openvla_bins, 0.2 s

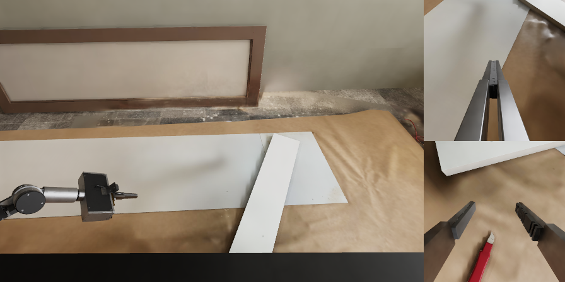R 343 427 665, -41 23 88, 70 -54 46, 54. L -293 206 756, 63 22 74, 47 66 -59, 0. Base. Camera 865, 0 -66 -75

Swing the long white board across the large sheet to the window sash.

128 128 128 128 128 128 152 128 128 128 128 128 128 0 128 128 132
